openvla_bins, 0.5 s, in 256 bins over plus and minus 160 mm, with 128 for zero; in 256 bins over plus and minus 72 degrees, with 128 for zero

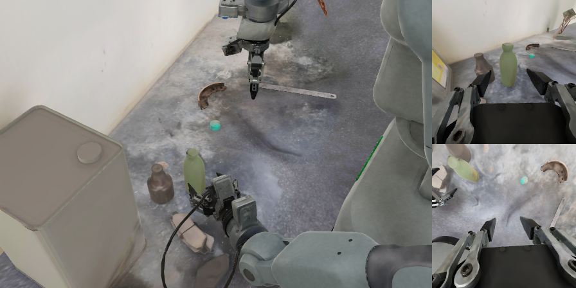R 96 -140 1049, 0 70 72, 9 -71 69, 55. L -30 88 1003, -42 -43 80, 90 -32 30, 75. Camera 890, 0 -70 -72

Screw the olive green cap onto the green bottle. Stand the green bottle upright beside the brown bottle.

done
